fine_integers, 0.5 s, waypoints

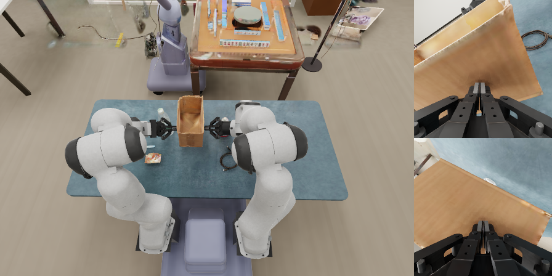R 479 4 182, 23 89 -38, -85 0 -53, 1. L 465 185 192, 33 -84 -43, -85 -6 -53, 1. Camera -185 -37 1224, 50 3 -87, 4 -100 -1
47920,430,18235,-16347,11395,4610,128,46534,18510,19178,14931,-19238,14715,134

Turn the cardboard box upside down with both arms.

45796,2458,26564,-14856,8703,7692,0,45364,15122,26779,10630,-16569,15770,3
